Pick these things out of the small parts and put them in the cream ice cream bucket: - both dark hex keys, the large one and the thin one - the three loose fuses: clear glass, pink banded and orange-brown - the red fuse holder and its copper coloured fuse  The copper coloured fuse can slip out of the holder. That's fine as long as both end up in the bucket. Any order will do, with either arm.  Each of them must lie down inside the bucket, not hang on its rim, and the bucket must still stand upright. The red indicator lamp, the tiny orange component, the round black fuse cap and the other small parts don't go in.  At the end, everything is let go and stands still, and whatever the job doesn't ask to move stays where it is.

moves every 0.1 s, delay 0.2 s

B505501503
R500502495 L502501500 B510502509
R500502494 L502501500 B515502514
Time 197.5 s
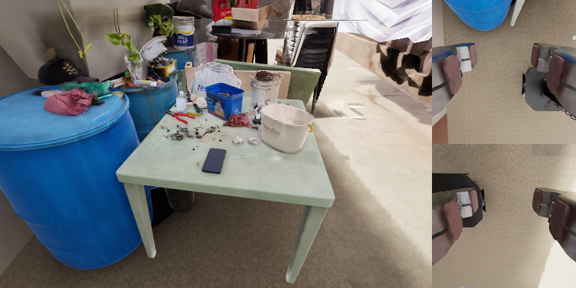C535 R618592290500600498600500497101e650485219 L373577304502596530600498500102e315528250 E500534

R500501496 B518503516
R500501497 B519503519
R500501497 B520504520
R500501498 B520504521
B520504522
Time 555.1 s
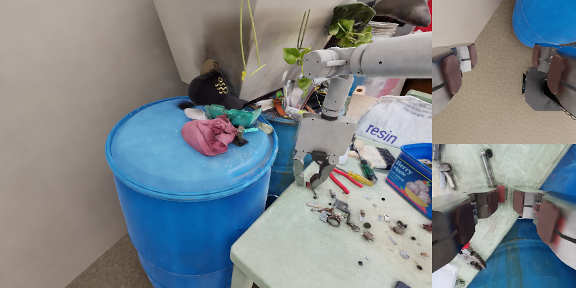C534 R585644388500600501404500528036e600514310 L370579300502596529600498500102e313530246 E500534

hold
hold
hold
hold
hold
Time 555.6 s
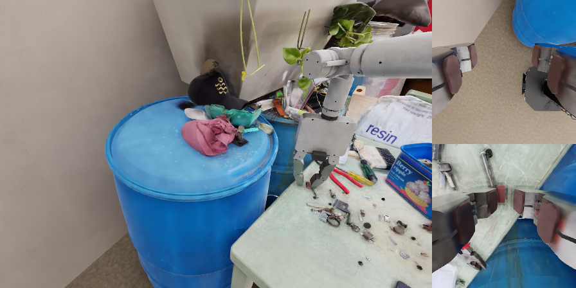C534 R585644388500600501404500528036e600514310 L370579300502596529600498500102e313530246 E500534

hold
hold
hold
hold
hold
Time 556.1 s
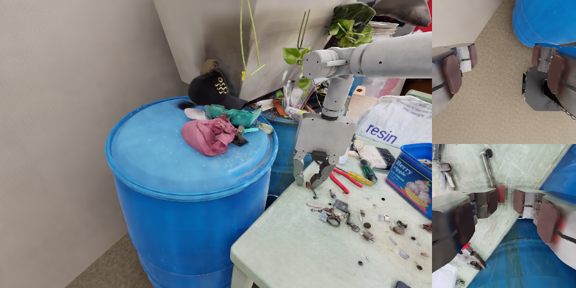C534 R585644388500600501404500528037e600514310 L370579300502596529600498500102e313530246 E500534

hold
hold
hold
hold
hold
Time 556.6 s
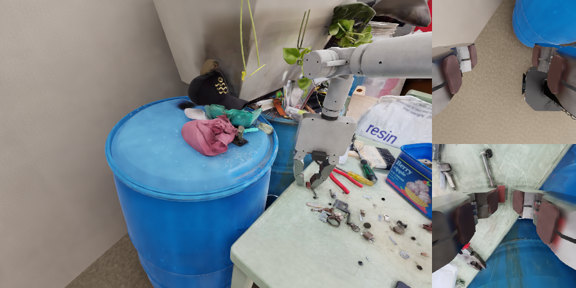C534 R585644388500600501404500528036e600514310 L370579300502596529600498500102e313530246 E500534

hold
hold
hold
hold
hold
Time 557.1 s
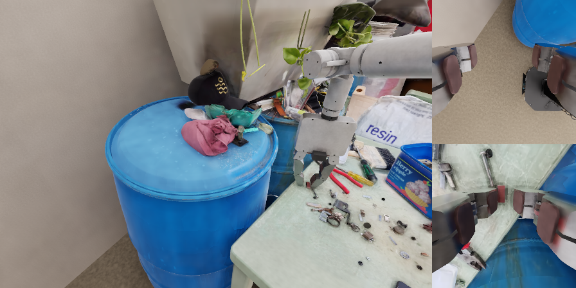C534 R585644388500600501404500528036e600514310 L370579300502596529600498500102e313530246 E500534

hold
hold
hold
hold
hold
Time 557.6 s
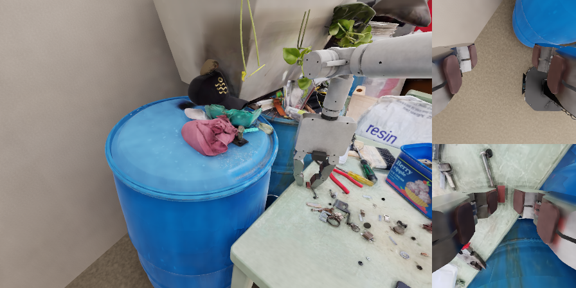C534 R585644388500600501404500528037e600514310 L370579300502596529600498500102e313530246 E500534

hold
hold
hold
hold
hold
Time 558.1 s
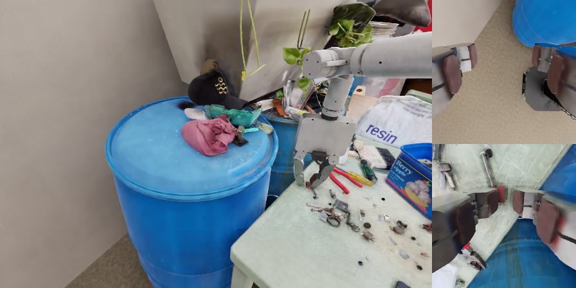C534 R585644388500600501404500528036e600514310 L370579300502596529600498500102e313530246 E500534

hold
hold
hold
hold
hold
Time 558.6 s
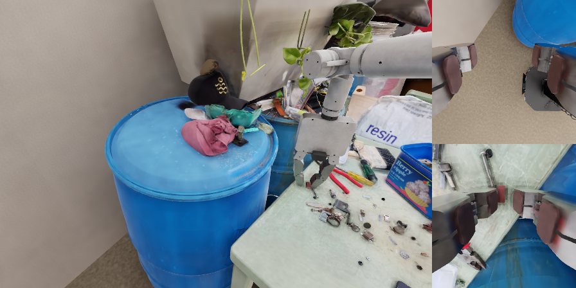C534 R585644388500600501404500528036e600514310 L370579300502596529600498500102e313530246 E500534

hold
hold
hold
hold
R501500500
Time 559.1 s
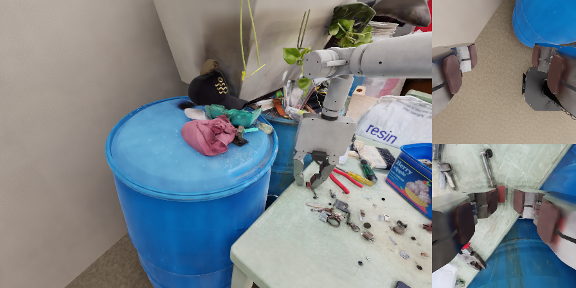C534 R585644388500600501404500528037e600514310 L370579300502596529600498500102e313530246 E500534

R502501499
R502501499500500500492
R503500499500500500493
R502500500500500500505
R501501500
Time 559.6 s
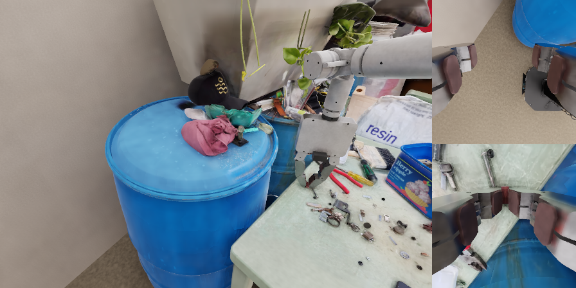C534 R585645388500600501404500528023e601514310 L370579300502596529600498500102e313530246 E500534

hold
R500501500
hold
R500501500
hold
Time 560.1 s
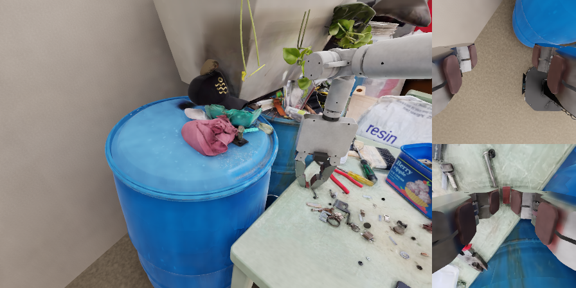C534 R586645388500600501404500528029e601514310 L370579300502596529600498500102e313530246 E500534

hold
R500499500
R500498499
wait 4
R500500500500500500496
hold
R500501500500500500495
hold
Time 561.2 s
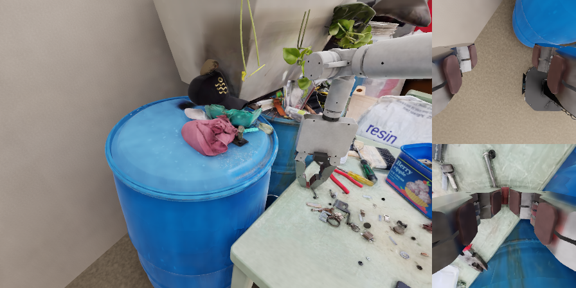C534 R586645388500600501404500528023e601514310 L370579300502596529600498500102e313530246 E500534

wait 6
R500498500
R500496500
R500492500
R500488500
R500485501
